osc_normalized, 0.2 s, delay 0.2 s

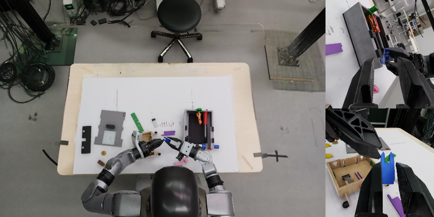R 237 3 126, 46 88 -12, 88 -44 15, 15. L 238 41 135, 48 -85 -21, -35 -41 85, 25. Camera 65 38 1115, 31 -1 -95, -1 -100 1

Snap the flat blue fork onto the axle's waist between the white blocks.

[0.000, 0.000, 0.000, 0.000, 0.000, 0.000, 1.00, 0.012, -0.023, -0.004, 0.005, 0.003, 0.005, 0.41]
